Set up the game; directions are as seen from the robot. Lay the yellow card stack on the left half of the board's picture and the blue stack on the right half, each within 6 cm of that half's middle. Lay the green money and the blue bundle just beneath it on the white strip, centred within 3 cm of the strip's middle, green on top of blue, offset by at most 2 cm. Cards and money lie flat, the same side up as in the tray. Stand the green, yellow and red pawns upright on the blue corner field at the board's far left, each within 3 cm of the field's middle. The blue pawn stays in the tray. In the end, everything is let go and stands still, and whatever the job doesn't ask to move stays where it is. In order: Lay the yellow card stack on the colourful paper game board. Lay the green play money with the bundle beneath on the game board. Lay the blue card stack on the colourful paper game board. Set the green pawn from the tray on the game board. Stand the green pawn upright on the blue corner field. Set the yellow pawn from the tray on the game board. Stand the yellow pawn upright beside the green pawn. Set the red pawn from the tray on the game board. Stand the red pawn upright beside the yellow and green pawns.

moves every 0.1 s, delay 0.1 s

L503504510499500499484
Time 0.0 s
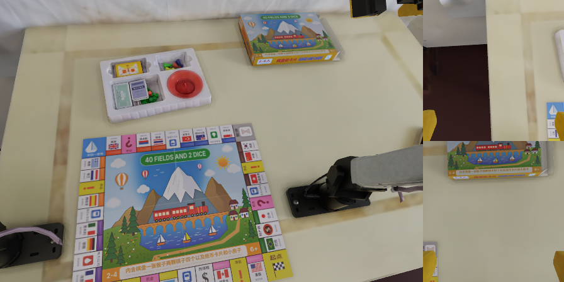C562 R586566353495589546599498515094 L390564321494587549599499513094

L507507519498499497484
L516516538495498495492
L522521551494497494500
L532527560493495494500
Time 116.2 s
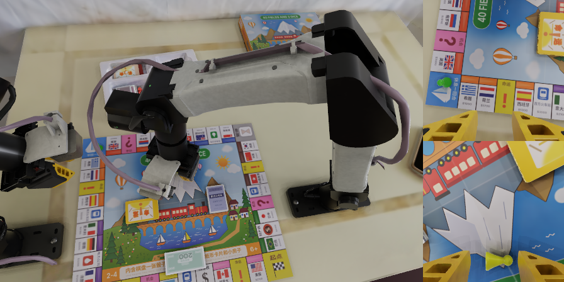C562 R492630291501598478405507529037 L443614288549586513525500403026

R506456544503524509500
R517457561503536507500
R525453567503542507500
R533451568504545506500
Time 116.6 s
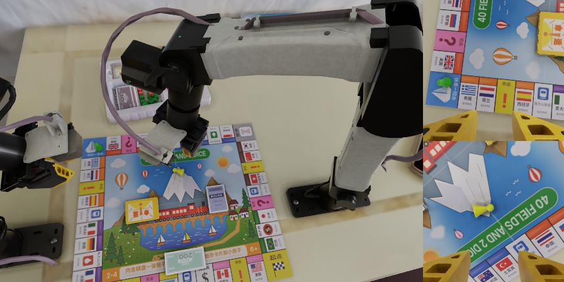C562 R494618305487598482414498552037 L443614288549586513525500403026

R539454566503547505500
R544458563503547504500
R547458561503548504500
R551456556504548505500
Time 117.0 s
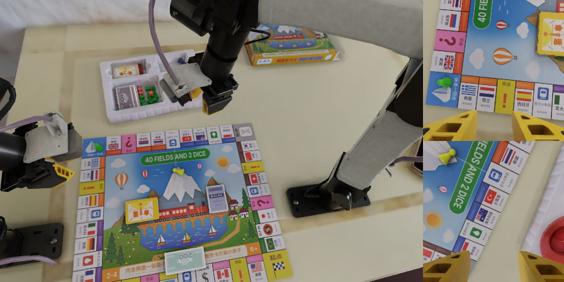C562 R506606326478597492448495585037 L443614288549586513525500403026

R553454552505548506500
R557451548506548507500
R560450544506548507500
R562450538507548508500
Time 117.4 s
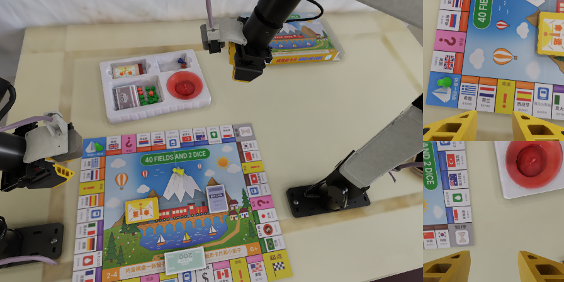C562 R524596342474596504494494600037 L443614288549586513525500403026

R563451533507548508500
R566452525507549508500
R567453521508549508500
R569454514508548507500
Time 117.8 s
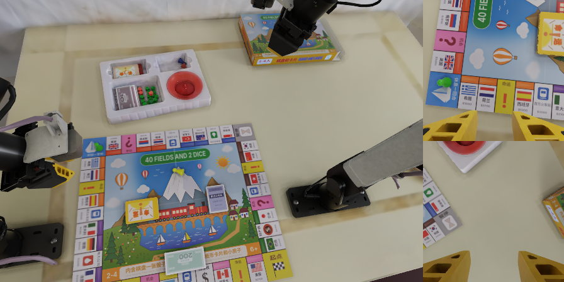C562 R542587351474595518537493593037 L443614288549586513525500403026

R570455510508548507500
R568457505508547507500 L509501505500503497500
R566459501508547507500 L519502510501506494500
R560463496508543506500 L540504516501513488500
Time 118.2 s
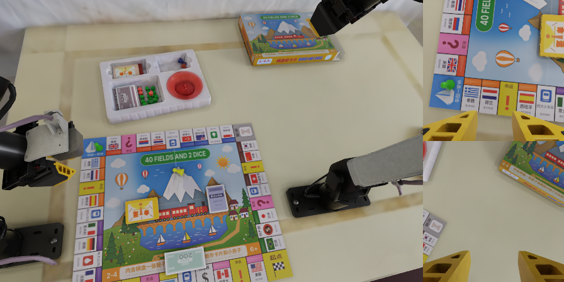C562 R566576355482592533580494559037 L445613290551585514524502403026

R555466492508540505500 L555507516499519484500
R542473492507531504500 L570512510496525479500
R532478494506524502500 L579513505496529476500
R519482496505515501500 L580515495496532475500
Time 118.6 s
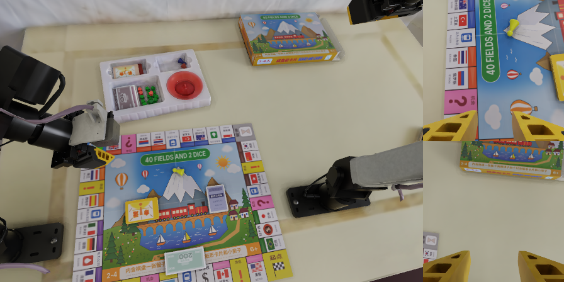C562 R581570354490591541596498526037 L464617299566575506505504400026

R512484496505510499500 L577517487495533475500
R509485497505507499500 L559522480495529479500
R508485497505506498500 L544524477495524483500
R508485497505505498500 L523523480495516489500
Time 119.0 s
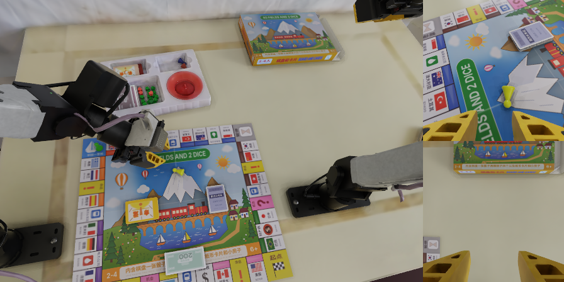C562 R583570354492591541598500520037 L487624300579559486478506403026

R508485497505505498500 L510521485495510494500
R507488497505504498500 L502512489497506496500
R504492497503502499500 L499507490497504498500
R502496499 L498505490497503499500
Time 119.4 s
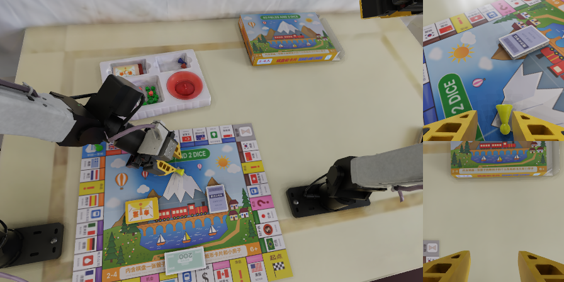C562 R585567353494589545599498516037 L493630297582552476468507406026

L497506490497503499500
L497506490497503499500
L496506490497503500500
L496507491497502500500
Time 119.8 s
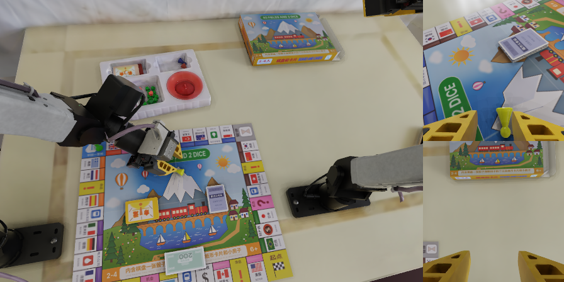C562 R585566353495589546599498516037 L494630297583551475467507406026

L496505493
L497504495
L499501498
hold
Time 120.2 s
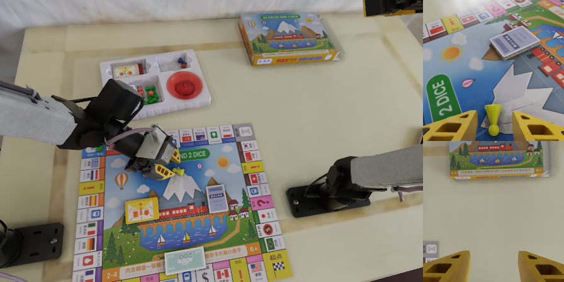C562 R585566353495589546599498516037 L493631294582550472466505406026

hold
hold
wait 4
L501504502499499501500
L502508503499497502500
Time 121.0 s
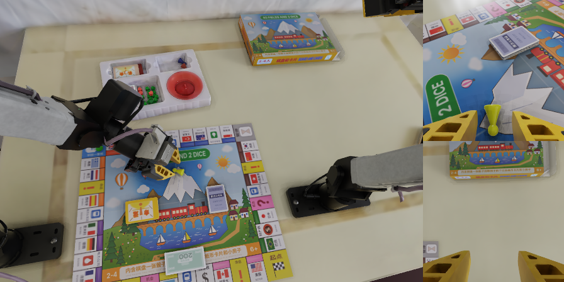C562 R585566353495589546599498516037 L493631294582550472465505406026

L502508503498497502500
L501508502497496503500
L500509503497496504500
L500511503496495505500
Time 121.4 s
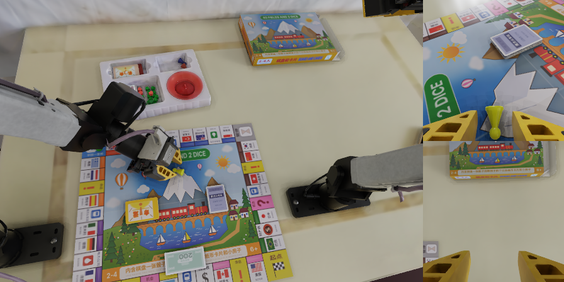C562 R585566353495589545599498516037 L493633294582549472466504406026

L499512503497496505500
L498511503497496504500
L498508503498497503500
L499505503499497503500
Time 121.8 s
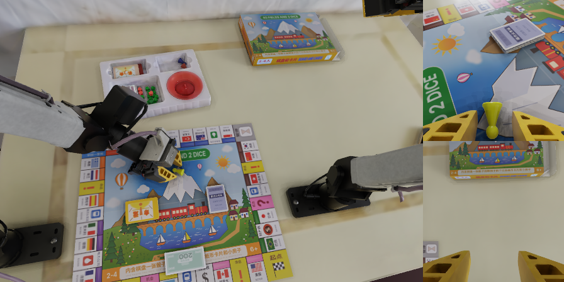C562 R585566353495589545599498516037 L493636294582550472467501406026

L499503503499497503500
L499503504499497503500
L499503504499497502500
L499502504500497502500
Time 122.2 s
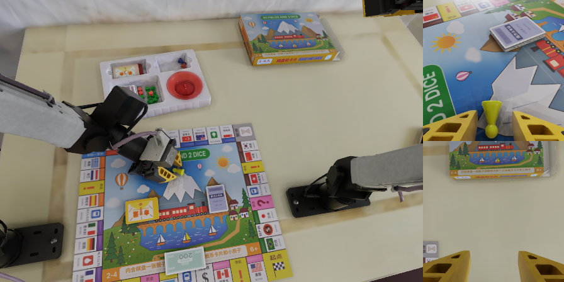C562 R585566353495589545599498516037 L493636294582551472468500405026

L499502503
L499501502
L500501502
L500500501
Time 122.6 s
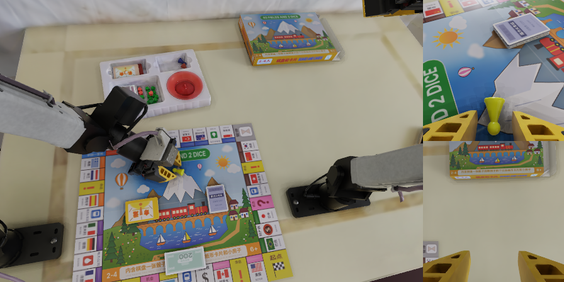C562 R585566353495589545599498516037 L493637295581552474470499405026

hold
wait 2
L500499500500501500495
L500499500500501500495
L500499500500500500492
